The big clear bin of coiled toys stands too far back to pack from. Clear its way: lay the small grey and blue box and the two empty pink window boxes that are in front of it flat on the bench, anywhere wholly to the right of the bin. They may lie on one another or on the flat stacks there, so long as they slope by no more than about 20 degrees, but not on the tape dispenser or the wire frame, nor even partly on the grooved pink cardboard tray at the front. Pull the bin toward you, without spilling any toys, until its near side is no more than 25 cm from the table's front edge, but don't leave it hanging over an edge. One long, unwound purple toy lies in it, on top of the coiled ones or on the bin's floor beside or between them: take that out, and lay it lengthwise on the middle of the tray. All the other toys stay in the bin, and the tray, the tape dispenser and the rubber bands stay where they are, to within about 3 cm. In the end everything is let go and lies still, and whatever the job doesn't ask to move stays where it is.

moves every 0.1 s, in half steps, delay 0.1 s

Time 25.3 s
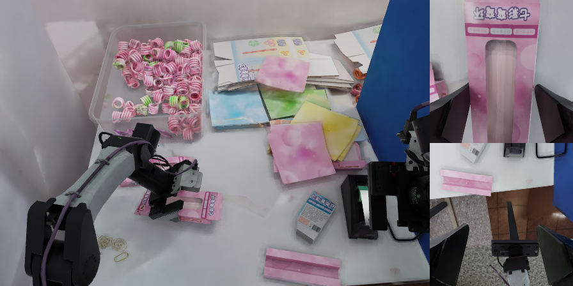C552 R567639315499587549600504494087 L468695352559581496492501400081

L581442487496446499500
L582458489498446500500
L583460498500446498500
L584456504504444499500
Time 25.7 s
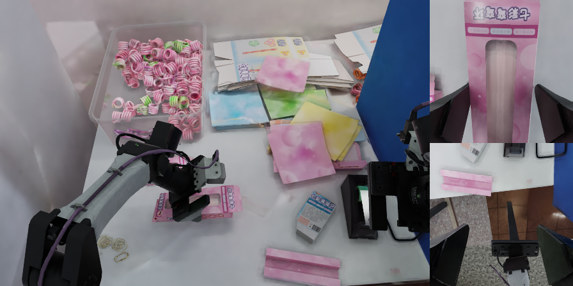C552 R567639315499587549600504494087 L482693349557582505513497401081

L586452508507444497500
L586452508508444497500
L584452508509444495500
L584452508509442495500
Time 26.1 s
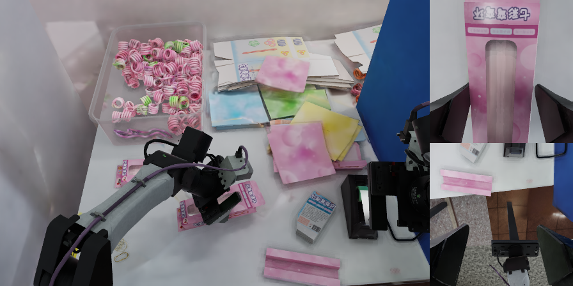C552 R567639315499587549600504494087 L497693349553583517534497406081

L581458510509442495500
L583462514509444495500
L580476519511442495500
L574498523509438495500
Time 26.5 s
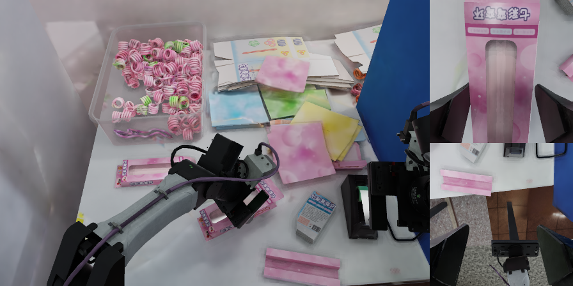C552 R567639315499587549600504494087 L510691348547583529554499416081

L552526519507438497500
L536536519507442497500
L523522523509454495500
L515514522511466493500
